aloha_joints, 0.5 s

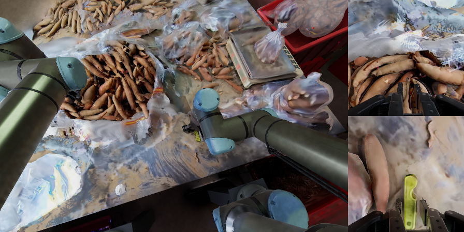R joints 89 -88 139 -142 -90 1, 362 -159 802, 1 1 -100, 1 100 1, 31. L joints 77 -76 95 -109 -91 9, 588 294 968, 0 0 -100, 36 93 0, 20. Camera 161 -3 1536, 38 -10 -92, -28 -96 -1
[1.350, -1.333, 1.653, -1.903, -1.582, 0.163, 0.23, 1.562, -1.543, 2.426, -2.470, -1.577, 0.014, 0.35]

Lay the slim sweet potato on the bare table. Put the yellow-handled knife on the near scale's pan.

[1.348, -1.329, 1.664, -1.917, -1.580, 0.161, 0.00, 1.565, -1.525, 2.424, -2.477, -1.583, 0.018, 0.00]
